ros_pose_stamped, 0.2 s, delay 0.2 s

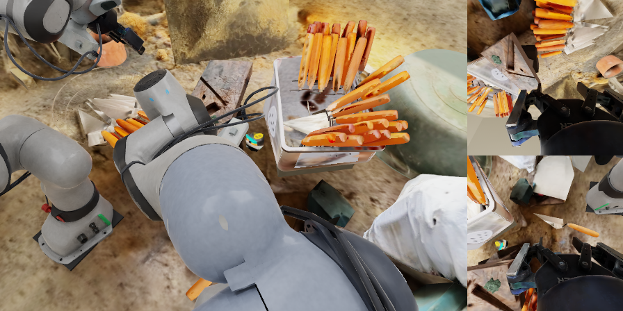R 209 -55 235, 16 -33 -93, -98 -16 -11, 76. L 349 350 396, 49 -1 -87, 2 100 0, 88. Camera -156 -339 958, 50 35 -79, 57 -82 0
right_pose: {position: {x: 0.2089, y: -0.0550, z: 0.2353}, orientation: {x: 0.742, y: -0.645, z: 0.171, w: 0.071}}
right_gripper: {position: 0.0762}
left_pose: {position: {x: 0.3493, y: 0.3499, z: 0.3963}, orientation: {x: 0.010, y: 0.967, z: -0.002, w: 0.253}}
left_gripper: {position: 0.0878}

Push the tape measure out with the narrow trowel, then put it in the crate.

right_pose: {position: {x: 0.2063, y: -0.0555, z: 0.2315}, orientation: {x: 0.759, y: -0.620, z: 0.186, w: 0.076}}
right_gripper: {position: 0.0756}
